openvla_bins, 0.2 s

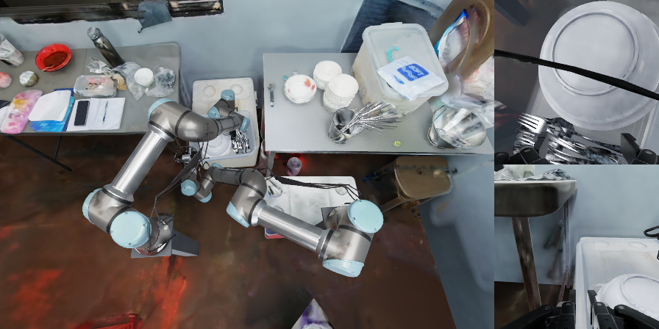R -336 -90 1482, -12 -70 70, 99 -13 5, 17. L -109 -189 1599, -1 61 79, -41 -72 55, 87. Camera 1076, -1 -38 -92

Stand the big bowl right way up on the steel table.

128 128 128 128 128 128 0 128 129 135 128 128 128 255
